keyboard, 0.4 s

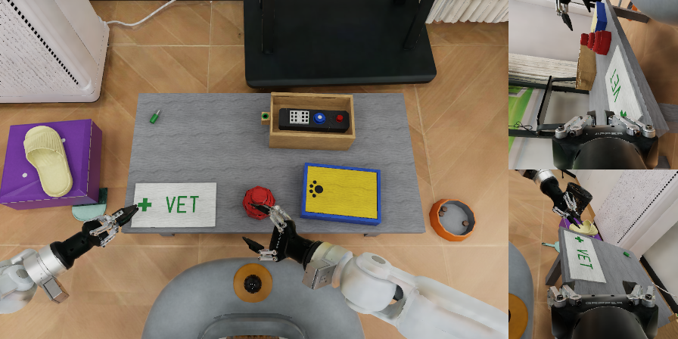R -15 808 167, -74 46 49, 23 -51 83, 79. L -296 861 208, 77 16 62, -3 97 -23, 15. Camera 1198, 0 94 34, 100 0 0

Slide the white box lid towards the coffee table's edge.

R> a14 f11 w9 k6 q1 l4 L> a43 f21 w1 i6 q4
